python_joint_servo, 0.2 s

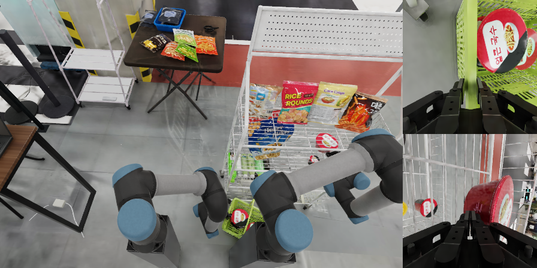R joints -248 -15 97 -196 -38 209, 536 -701 681, 83 7 -56, 55 4 83, 2. L joints -244 40 53 -198 -106 -43, 256 -134 188, -15 -35 -93, -36 -85 38, 17. Camera -165 48 1849, 56 2 -83, 6 -100 2
right.servo_j([-4.333, -0.258, 1.691, -3.420, -0.655, 3.653])
right.gripper.move(0.002)
left.servo_j([-4.264, 0.706, 0.925, -3.462, -1.854, -0.759])
left.gripper.move(0.017)

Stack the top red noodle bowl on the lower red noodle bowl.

right.servo_j([-4.336, -0.266, 1.698, -3.419, -0.653, 3.652])
left.gripper.move(0.000)
